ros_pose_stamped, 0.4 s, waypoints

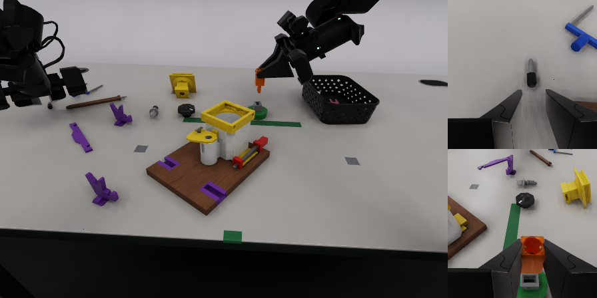R 444 -73 111, -4 86 -51, 100 5 0, 20. L 415 447 35, 58 40 -71, 57 -82 1, 23. Camera -110 -2 301, 80 2 -60, 4 -100 2
right_pose: {position: {x: 0.4438, y: -0.0726, z: 0.1110}, orientation: {x: -0.599, y: -0.627, z: -0.342, w: 0.361}}
right_gripper: {position: 0.0200}
left_pose: {position: {x: 0.4151, y: 0.4465, z: 0.0351}, orientation: {x: -0.882, y: -0.277, z: -0.364, w: 0.111}}
left_gripper: {position: 0.0235}

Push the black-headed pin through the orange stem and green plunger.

right_pose: {position: {x: 0.4439, y: -0.0726, z: 0.1110}, orientation: {x: -0.600, y: -0.627, z: -0.342, w: 0.361}}
right_gripper: {position: 0.0077}
left_pose: {position: {x: 0.4343, y: 0.4591, z: 0.0118}, orientation: {x: -0.882, y: -0.277, z: -0.365, w: 0.112}}
left_gripper: {position: 0.0227}
